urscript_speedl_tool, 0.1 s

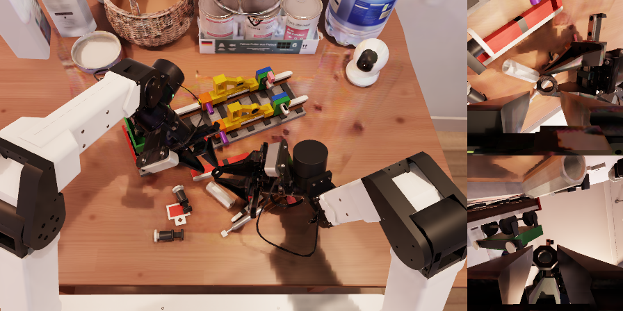R -4 706 305, -97 18 17, -20 -22 -95, 25. L -31 677 314, 60 75 -29, 78 -63 -2, 34. Camera 784, 3 90 44, 100 -3 0

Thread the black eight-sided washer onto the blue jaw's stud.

speedl(in_tool([0.000, 0.000, 0.000, 0.00, 0.00, 0.00]), a=5) # right
rq_move(217) # right
speedl(in_tool([0.004, -0.002, -0.011, 0.00, 0.00, 0.00]), a=5) # left
rq_move(157) # left
